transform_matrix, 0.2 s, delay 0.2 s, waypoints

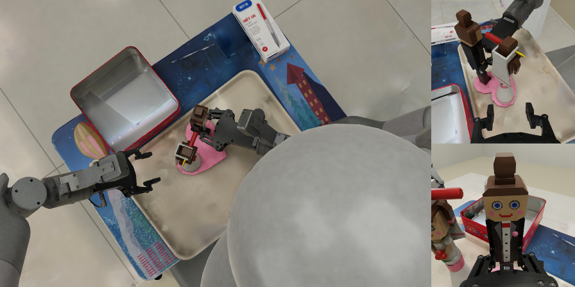R 308 -33 105, 80 56 -22, 58 -81 1, 27. L 286 114 155, -23 -79 -57, -96 28 0, 48. Camera 107 74 1241, 13 -9 -99, -59 -81 0
right matrix: 0.172 0.580 0.796 0.308 0.138 -0.814 0.564 -0.033 0.975 0.013 -0.220 0.105; gripper: 0.027
left matrix: -0.161 -0.960 -0.231 0.286 -0.547 0.281 -0.788 0.114 0.822 0.000 -0.570 0.155; gripper: 0.048

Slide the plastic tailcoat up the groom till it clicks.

right matrix: 0.181 0.574 0.799 0.309 0.136 -0.819 0.557 -0.034 0.974 0.008 -0.226 0.089; gripper: 0.021
left matrix: -0.160 -0.960 -0.232 0.286 -0.546 0.282 -0.789 0.115 0.822 0.000 -0.569 0.156
